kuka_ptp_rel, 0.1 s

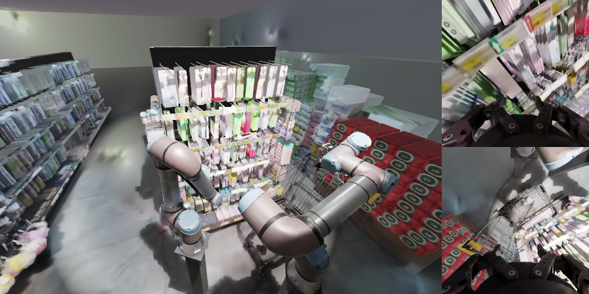R joints 44 -126 111 -94 -70 -41, 376 -362 1214, 46 4 -89, 0 100 4, 88. L joints 67 -86 153 -203 -49 -175, 487 430 978, 75 40 -52, 10 -86 -50, 78. Camera -466 0 1823, 81 23 -54, 27 -96 0

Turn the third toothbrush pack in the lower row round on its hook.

L: PTP_REL {A1 0.02, A2 4.45, A3 -1.12, A4 -4.08, A5 1.55, A6 -7.00}
L: GRIP(77.3)
